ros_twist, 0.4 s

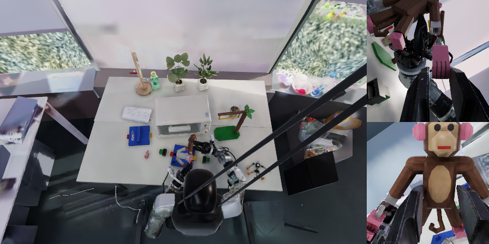R 313 26 132, 9 93 36, 87 9 -48, 32. L 209 34 126, 78 -56 28, -44 -17 88, 16. Camera -84 47 1137, 47 3 -88, 5 -100 -1

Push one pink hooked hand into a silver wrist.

right_twist: {linear: {x: 0.000, y: 0.000, z: 0.000}, angular: {x: 0.00, y: 0.00, z: 0.00}}
right_gripper: {position: 0.000}
left_twist: {linear: {x: 0.003, y: 0.006, z: 0.002}, angular: {x: -0.01, y: 0.00, z: 0.01}}
left_gripper: {position: 0.000}
